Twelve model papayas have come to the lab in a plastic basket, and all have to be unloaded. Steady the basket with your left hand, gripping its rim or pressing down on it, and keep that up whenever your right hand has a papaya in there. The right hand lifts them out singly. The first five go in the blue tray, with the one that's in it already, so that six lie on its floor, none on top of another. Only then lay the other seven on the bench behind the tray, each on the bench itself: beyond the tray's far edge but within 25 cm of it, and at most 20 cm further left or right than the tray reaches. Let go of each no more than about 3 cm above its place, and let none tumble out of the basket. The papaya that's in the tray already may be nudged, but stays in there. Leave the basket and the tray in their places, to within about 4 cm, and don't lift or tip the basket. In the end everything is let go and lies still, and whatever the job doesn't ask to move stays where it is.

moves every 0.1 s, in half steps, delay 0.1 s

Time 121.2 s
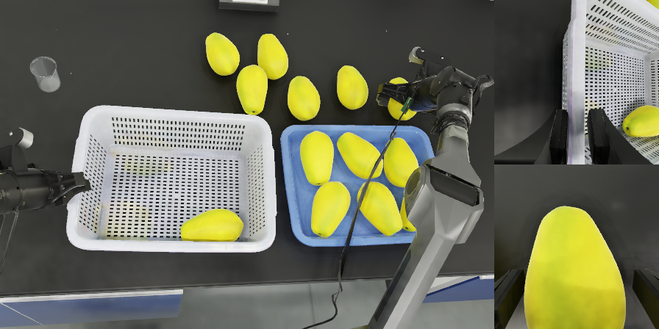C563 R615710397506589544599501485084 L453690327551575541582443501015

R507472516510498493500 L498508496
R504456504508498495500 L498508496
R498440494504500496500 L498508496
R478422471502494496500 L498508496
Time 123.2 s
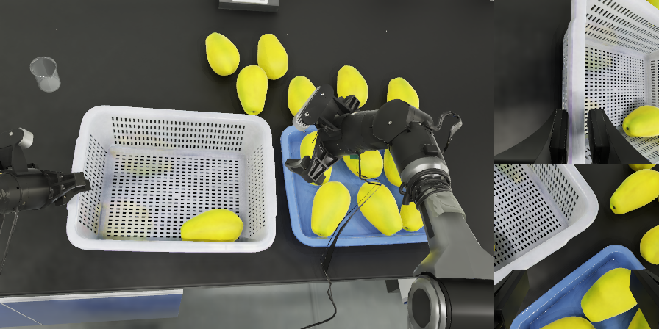C563 R542676345460586531542487590079 L453690327551575541582443501015

R382520402484428505500 L498508496
R380520400484430505500 L498508496
R378520398482432505500 L498508496
R395520409482446503500 L498508496
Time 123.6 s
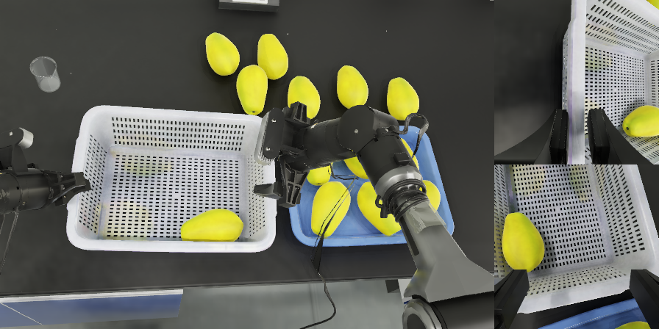C563 R527674334452586518509484598079 L453690327551575541582443501015

R413520422480458501500 L498508496
R447520447480476501500 L498508496
R472522466480488501500 L498508496
R488526475480494501500 L498508496
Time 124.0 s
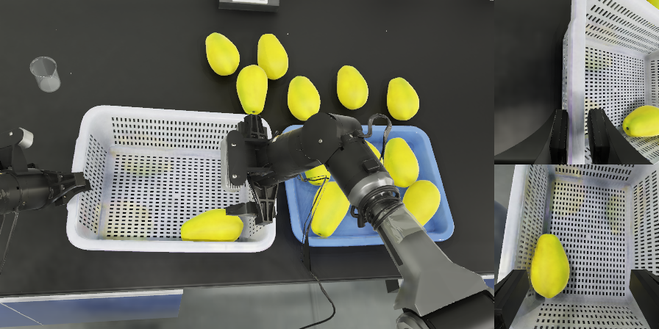C563 R515673326450586508488483598079 L453690327551575541582443501015

R489526477480496501500 L498508496
R489526477480496501500 L498508496
R489526477480496501500 L498508496
R491526481482496501500 L498508496
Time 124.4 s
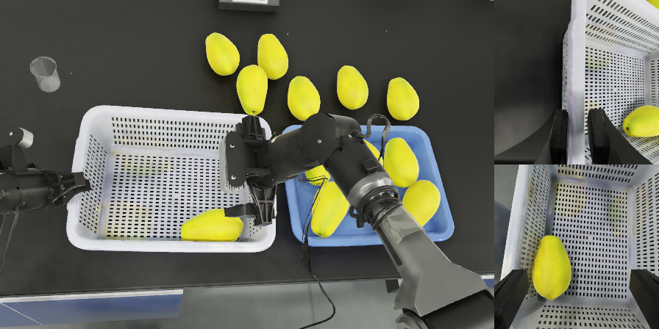C563 R514674325449586505487486598079 L453690327551575541582443501015

R495520488486498499500 L498508496
R498512492492500500500 L498508496
R500506494 L498508496
R500502496 L498508496
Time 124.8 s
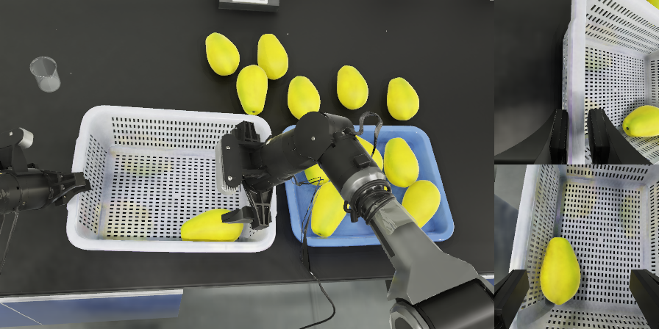C563 R513676324449586501486491599079 L453690327551575541582443501015

R500502496 L498508496
R502502498 L498508496
R502502498 L498508496
L498508496
L498508496
L498508496
L498508496
R504520500492500494500 L498508496
R506540500487502489500 L498508496
R506560500479502483506 L498508496
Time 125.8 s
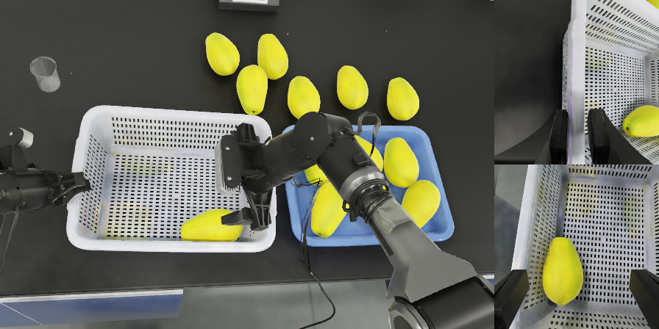C563 R513678323450587498487494599079 L453690327551575541582443501015

R504568502477500481506 L498508496
R500564504483498485500 L498508496
R498556506491498489500 L498508496
R496544504498496494500 L498508496
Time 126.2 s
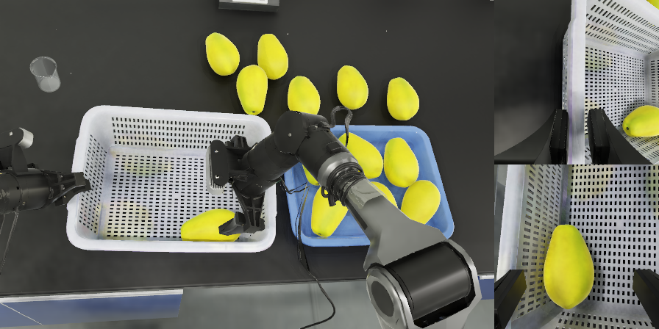C563 R514690322458590486489510599084 L453690327551575541582443501015

R496540504502496496500 L498508496
R498536500502494496500 L498508496
R498534498502494498500 L498508496
R498528496 L498508496
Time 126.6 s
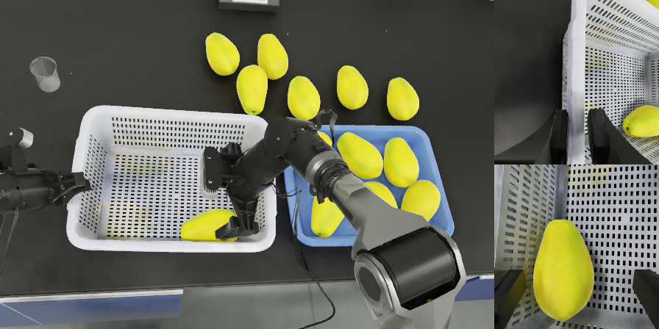C563 R513696322460590485488511599084 L453690327551575541582443501015

R498522496 L498508496
R495510518504498498500 L498508496
R494500538504500498500 L498508496
R493492554504504500500 L498508496
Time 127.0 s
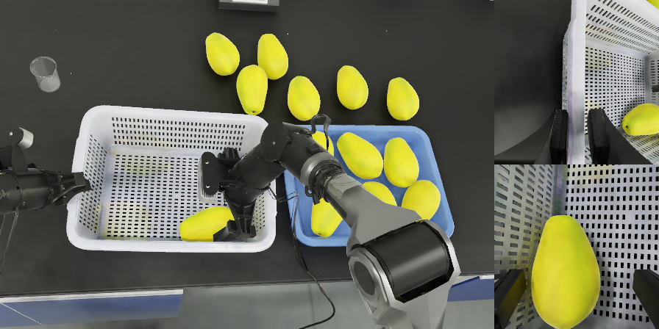C563 R512699323460590484488512599084 L453690327551575541582443501015

R494488560504506500500 L498508496
R498488558502506498500 L498508496
R501486556502504498500 L498508496
R505456542506504500500 L498508496
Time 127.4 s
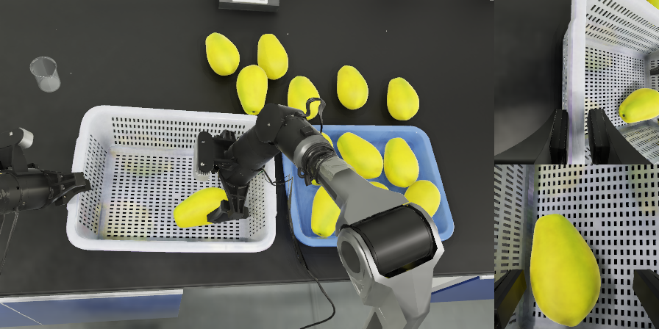C563 R510699333458590487493511599084 L453690327551575541582443501015

R510424531510504505500 L498508496
R516404495518498507500 L498508496
R520394463526492508500 L498508496
R519412449526488506500 L498508496
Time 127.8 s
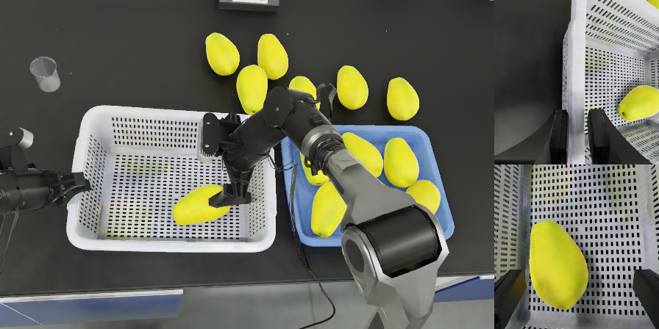C563 R511688334455589493495505600084 L453690327551575541582443501015

R515438447520486503500 L498508496
R508466464514488501500 L498508496
R505482482508492500500 L498508496
R504490496506494500500 L498508496
